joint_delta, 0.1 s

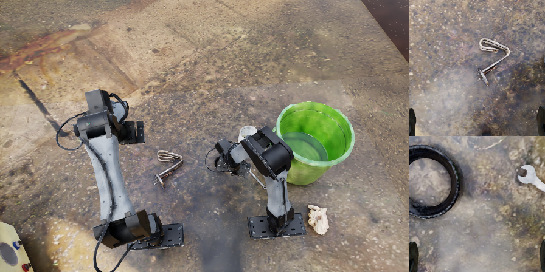R joints 29 116 45 -11 12 50, 284 -115 93, 21 -12 -97, -38 -92 3, 97. L joints 13 77 97 -85 5 10, 270 277 483, 44 1 -90, 2 -100 0, 98. Camera -161 39 1161, 51 -2 -86, -8 -100 -2

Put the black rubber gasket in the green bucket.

R519552514567475368501
